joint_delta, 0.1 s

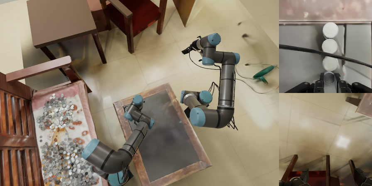R joints 44 -127 110 -96 -70 -41, 373 -540 438, 50 -3 -86, 2 100 -3, 87. L joints 20 -75 110 -124 -90 40, 305 21 98, 0 0 -100, 94 -34 1, 23. Camera 6 259 1505, 28 -24 -93, -64 -76 0

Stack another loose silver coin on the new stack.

R500500500500500500501 L500500502498500500515
